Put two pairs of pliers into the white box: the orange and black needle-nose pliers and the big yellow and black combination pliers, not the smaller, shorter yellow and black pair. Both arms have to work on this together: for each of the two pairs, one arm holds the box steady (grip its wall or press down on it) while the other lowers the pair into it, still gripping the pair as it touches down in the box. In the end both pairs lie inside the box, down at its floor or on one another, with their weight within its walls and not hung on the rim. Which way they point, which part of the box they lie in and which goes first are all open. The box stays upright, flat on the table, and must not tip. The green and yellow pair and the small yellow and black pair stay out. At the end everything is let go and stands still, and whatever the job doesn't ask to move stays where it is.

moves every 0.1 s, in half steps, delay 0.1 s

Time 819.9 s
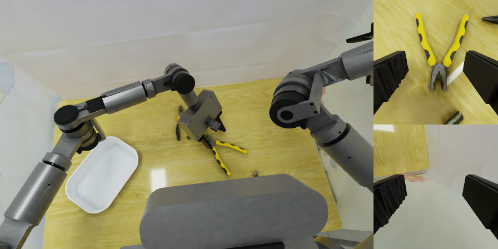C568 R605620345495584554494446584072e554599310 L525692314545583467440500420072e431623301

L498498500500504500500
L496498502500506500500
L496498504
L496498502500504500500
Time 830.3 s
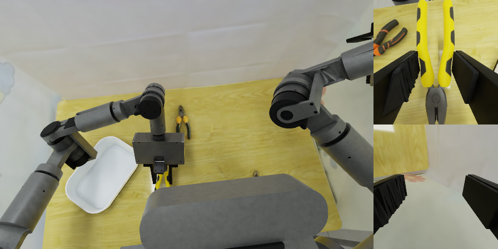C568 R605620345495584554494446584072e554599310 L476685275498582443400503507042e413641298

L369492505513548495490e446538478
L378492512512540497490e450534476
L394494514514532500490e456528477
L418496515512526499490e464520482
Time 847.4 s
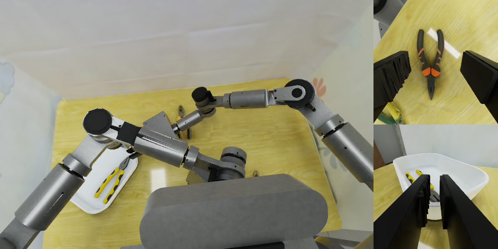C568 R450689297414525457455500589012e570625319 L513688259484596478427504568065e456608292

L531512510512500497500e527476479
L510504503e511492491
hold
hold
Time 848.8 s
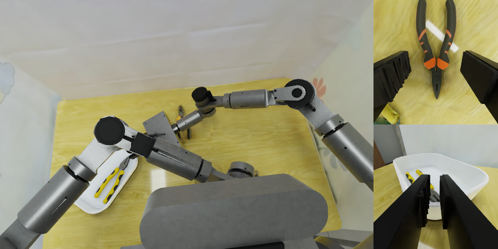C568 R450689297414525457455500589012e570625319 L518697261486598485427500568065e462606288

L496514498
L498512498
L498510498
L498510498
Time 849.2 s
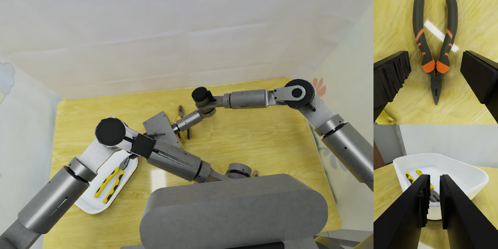C568 R450689297414525457455500589012e570625319 L517699260486598485427500568065e461608288

L498510498
L498508500
L498506500
L498506498
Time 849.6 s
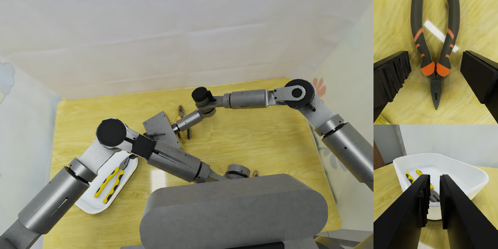C568 R450689297414525457455500589012e570625319 L517702260486598485427500568065e461609288

L500506498e496514504
L500506500e496514504
L500504498
L498504500
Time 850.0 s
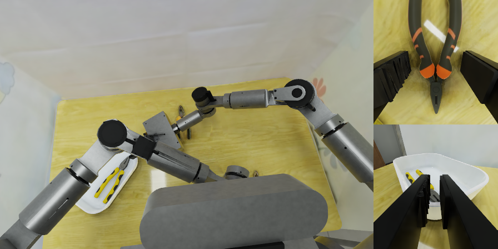C568 R450689297414525457455500589012e570625319 L516703260486598485427500569065e461611288

L498504498
L500504500
L500504500
L498504498
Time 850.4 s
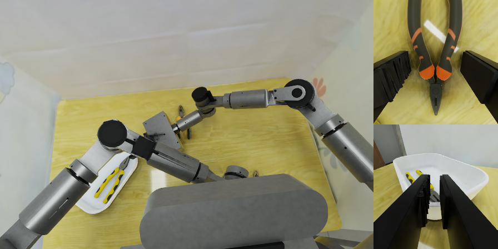C568 R450689297414525457455500589012e570625319 L516703260486598485427500568065e461611288

L498506498
hold
L500502500
L500504500
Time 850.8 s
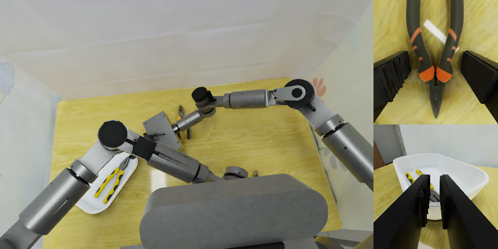C568 R450689297414525457455500589012e570625319 L516704260486598485427500568065e461612288

L500504500
L500502500500498500460
L500502500500498500460e496510504
L500500500500500500460e496510504
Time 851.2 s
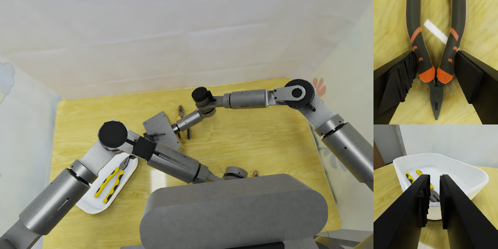C568 R450689297414525457455500589012e570625319 L516705259486598485427500568047e461612288

L500500498500500500460
L500500500500500500460
hold
hold
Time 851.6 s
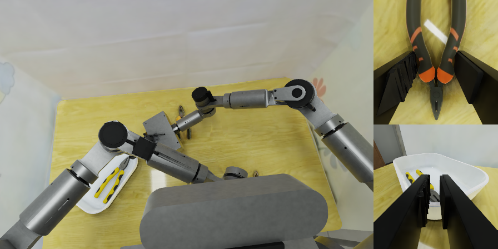C568 R450689297414525457455500589012e570625319 L516705259486598485427500568047e461613288

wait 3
L500488500
L500476500
L500474500
L500472500
L500476500
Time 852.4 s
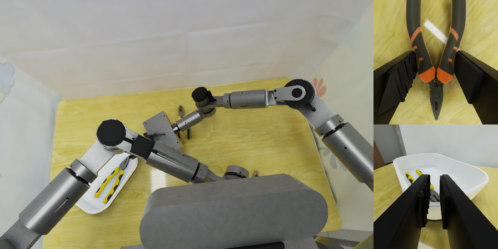C568 R450689297414525457455500589012e570625319 L516701259486598485427500568047e460611289

L502478500
L502474502
L502472502
L500472500
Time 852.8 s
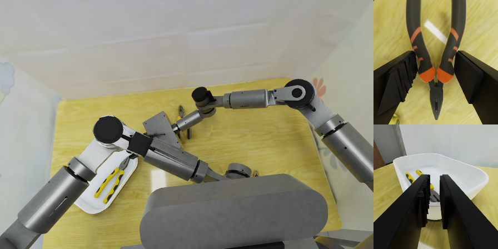C568 R450689297414525457455500589012e570625319 L516696259486598485427500568047e460608289

L500476500
L502488500
hold
hold
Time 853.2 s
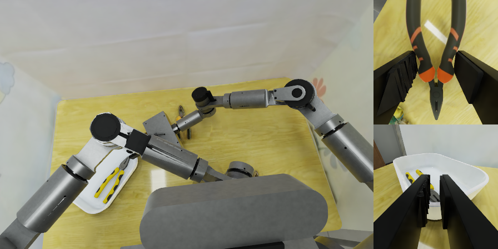C568 R450689297414525457455500589012e570625319 L516692259486598485427500568047e460606290

hold
L489500505e493492505
L460496515501504506490e482472512
L418492529502508514490e472446517
L381486538502506520490e457420521
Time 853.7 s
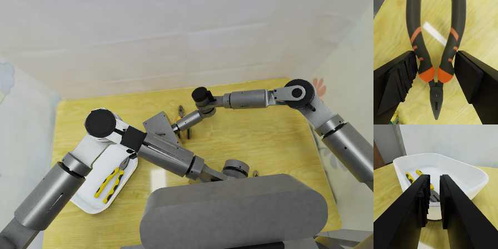C568 R450689297414525457455500589012e570625319 L510691261482597485428498570047e457601291

L350476543499500526490e443404520
L329464536495494530490e434394512
L324454522491486529490e427392502
L329448498489480525490e424396493
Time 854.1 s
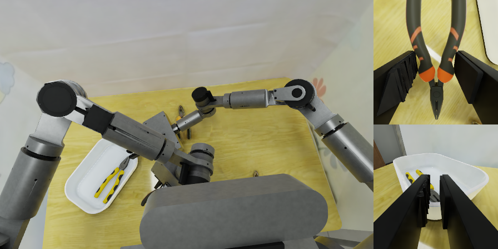C568 R450689297414525457455500589012e570625319 L476685267463591481429486569047e445581294

L353444479488474521490e425408487
L383448464484472514490e431426484
L419458466487478509490e446444484
L456474479494486503490e467468488
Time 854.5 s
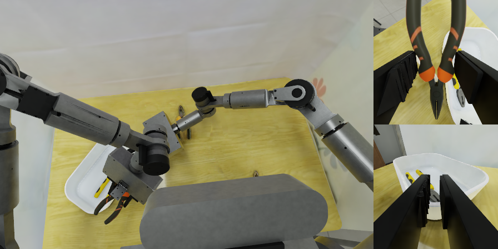C568 R450689297414525457455500589012e570625319 L447674261456582463420483557047e430564292

L487492492e489488495
hold
hold
hold
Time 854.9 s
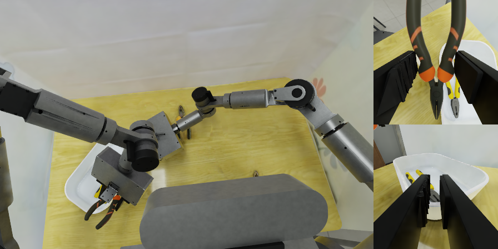C568 R450689297414525457455500589012e570625319 L444672259458582460417484554047e426560291

hold
L492504519e490502503
L470518567503498494490e460506513
L437532607505496491490e427512522
L406538618503496492490e409518522
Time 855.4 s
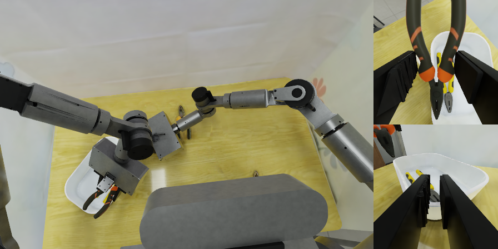C568 R450689297414525457455500589012e570625319 L439675269460583461417486554047e421561292

L398536595501498494490e418522517
L425524556e443514509
L468510518e477508503
L496502504
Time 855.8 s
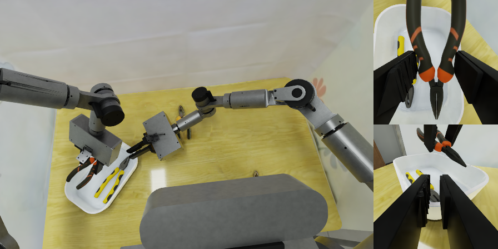C568 R450689297414525457455500589012e570625319 L422681286464585462416488553047e407564295

hold
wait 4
L496512496498500502490
L493522493496502504490
L491524493496504504490
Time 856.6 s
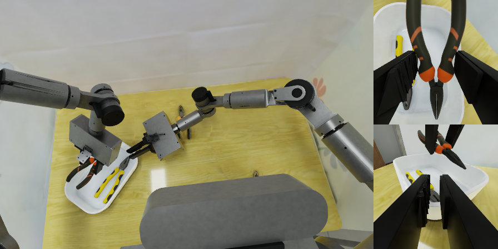C568 R450689297414525457455500589012e570625319 L421683286463584461416488553047e407566296

L493520495
L494522497e491526511
L498524500e490530513
L500524498
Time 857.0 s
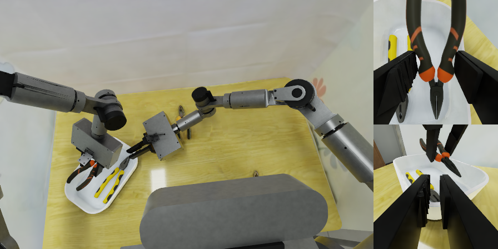C568 R450689297414525457455500589012e570625319 L420688285461583460417488554047e408570299

L498522500
L498520500
L498518500
L498518500
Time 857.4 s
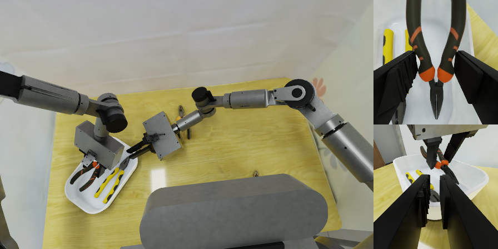C568 R450689297414525457455500589012e570625319 L420692285462583460417488554047e408574300

L500516500e495520507
L500512500e493520507
L500512498
L498510500
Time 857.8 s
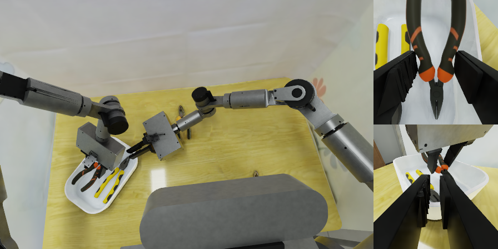C568 R450689297414525457455500589012e570625319 L420695285462583460417488554047e407577302

L500510500
L500508500
L498508500
L500508500
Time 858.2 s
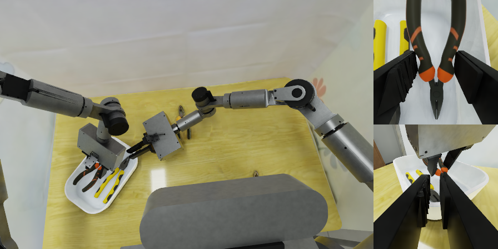C568 R450689297414525457455500589012e570625319 L420697285462583460417488554047e408578302

L500506500
L498506500
L498506500e492512503
L500504500e492512503
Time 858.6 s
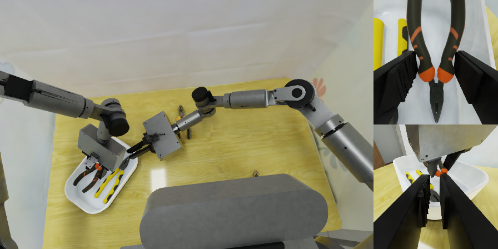C568 R450689297414525457455500589012e570625319 L419698285462583460417488554047e408579302

L502504500
L500504500
L500504500
L500504500
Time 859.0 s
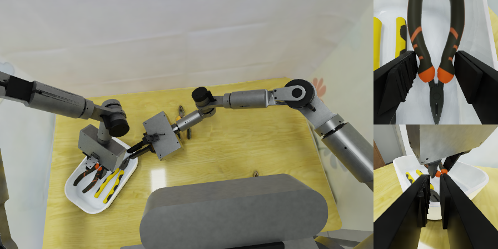C568 R450689297414525457455500589012e570625319 L419699285461583460417488554047e407581303

L500506500
L500504500
L498502502
L498504502
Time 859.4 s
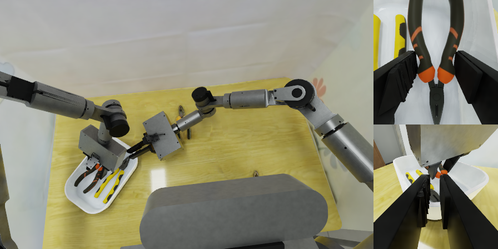C568 R450689297414525457455500589012e570625319 L419700285462583460417488554047e407582303

L500504500
L500504500
hold
hold
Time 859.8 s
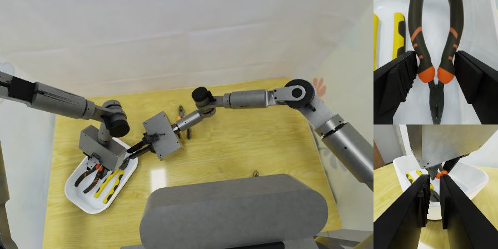C568 R450689297414525457455500589012e570625319 L419701285462583460417488554046e407582303

hold
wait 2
L500500500500502500514
L500500500500502500509
hold
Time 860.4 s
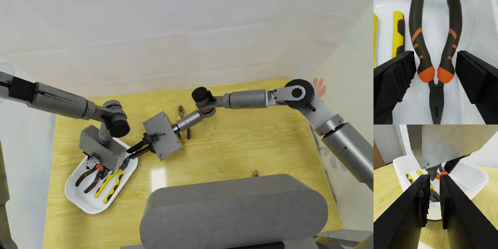C568 R450689297414525457455500589012e570625319 L419701286462583460417488554055e407582303

hold
hold
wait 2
L500488498
L502476498
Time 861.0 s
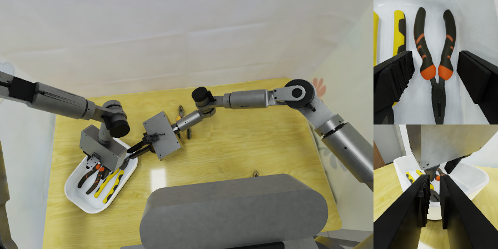C568 R450689297414525457455500589012e570625319 L419701286461583460417488555056e407582303

L502472500
L502474500
L502474500
L502472500
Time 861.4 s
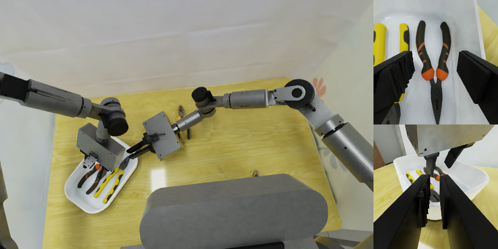C568 R450689297414525457455500589012e570625319 L419696285461583460418488555056e406578302

L502472502
L502484502
R502496502 L502484500
R504488502 L502476498
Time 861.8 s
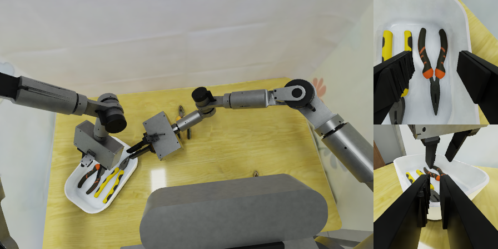C568 R450689297414526457455500589012e570625320 L419691285461583460417487555056e405575301

R504486502 L502474500e485490494
R504484502 L502474500e483492494
R504482502 L504472500
R502490502 L502484500
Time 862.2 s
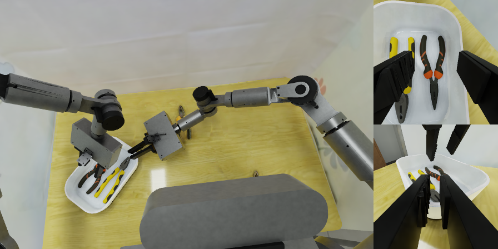C568 R451687297414527456455500589012e571622321 L419685285461583460417488555056e402573299

R502486500 L500488500
R504476500e499472506 L500482500
R504472504e499468506 L502480500
R502470504 L502480500
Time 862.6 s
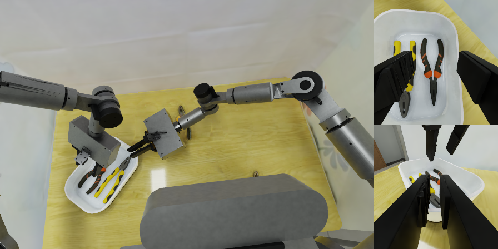C568 R452683297414526457455500589012e572618322 L420681285461583460417487555056e401570298

R504478502 L502484500
R502490502 L502492500
L500498500
hold
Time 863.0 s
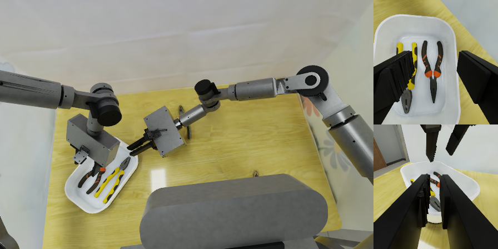C568 R452680298414527456455499589012e573615323 L420679285461583460417487555056e400569297

hold
hold
hold
hold
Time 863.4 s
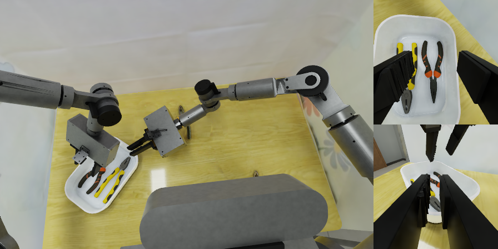C568 R452680298414527456455500589012e573615323 L420679285461583460417487555056e400569297

hold
hold
hold
hold
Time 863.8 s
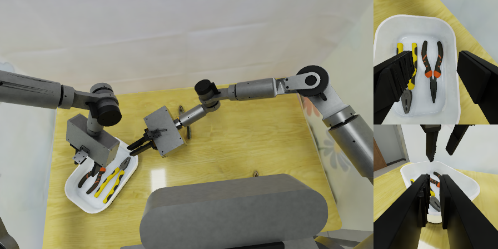C568 R452680298414527456455500589012e573615323 L420679285461583460417487555056e400569297

hold
hold
hold
hold
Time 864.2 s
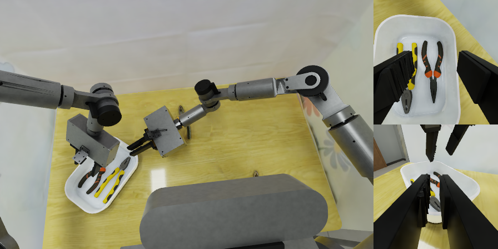C568 R452680298414527456455500589012e573615323 L420679285461583460417487555056e400569297

done
